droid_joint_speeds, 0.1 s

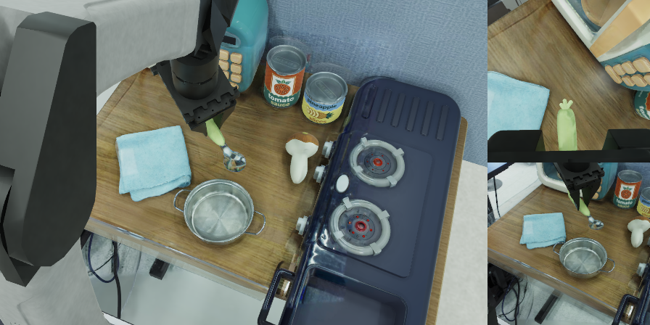R joints 4 103 73 -42 -11 -47, 368 26 78, 28 21 -93, 78 -61 10, 17. Camera 23 -163 603, 49 20 -85, 37 -93 0

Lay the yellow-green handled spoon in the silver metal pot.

[-0.12, -0.42, -0.49, 0.15, 0.07, 0.56, 0.86]
